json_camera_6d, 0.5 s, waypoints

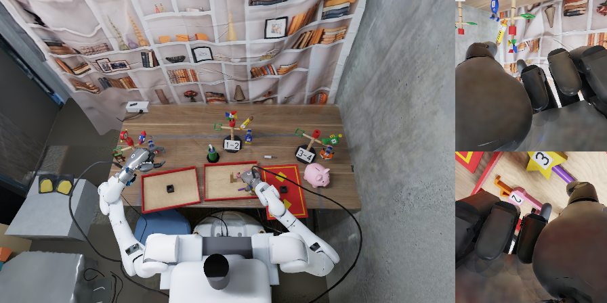R 100 188 1427, 4 47 88, 19 87 -46, 31, tips -38 -144 234, -36 -183 233, -9 -140 134, 11 -142 126, 27 -153 114. L -311 27 1228, 78 3 62, -3 -100 9, 36, tips -42 146 228, -41 191 229, -13 148 138, 9 151 137, 24 157 120. Camera 1416, -2 -47 -88
{"right": {"position": [0.100, 0.188, 1.427], "rotation": [0.982, -0.184, 0.051, 0.187, 0.866, -0.464], "gripper": 0.031, "thumb": [-0.038, -0.144, 0.234], "index": [-0.036, -0.183, 0.233], "middle": [-0.009, -0.140, 0.134], "ring": [0.011, -0.142, 0.126], "little": [0.027, -0.153, 0.114]}, "left": {"position": [-0.311, 0.027, 1.228], "rotation": [-0.621, 0.091, 0.778, -0.035, -0.995, 0.089], "gripper": 0.036, "thumb": [-0.042, 0.146, 0.228], "index": [-0.041, 0.191, 0.229], "middle": [-0.013, 0.148, 0.138], "ring": [0.009, 0.151, 0.137], "little": [0.024, 0.157, 0.120]}}

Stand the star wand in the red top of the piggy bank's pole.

{"right": {"position": [0.103, 0.212, 1.473], "rotation": [0.983, -0.175, 0.049, 0.178, 0.872, -0.457], "gripper": 0.033, "thumb": [-0.038, -0.144, 0.234], "index": [-0.036, -0.183, 0.233], "middle": [-0.009, -0.140, 0.134], "ring": [0.011, -0.142, 0.126], "little": [0.027, -0.153, 0.114]}, "left": {"position": [-0.310, 0.027, 1.228], "rotation": [-0.620, 0.091, 0.779, -0.035, -0.995, 0.089], "gripper": 0.039, "thumb": [-0.041, 0.147, 0.228], "index": [-0.041, 0.191, 0.229], "middle": [-0.013, 0.148, 0.138], "ring": [0.009, 0.151, 0.137], "little": [0.024, 0.157, 0.120]}}
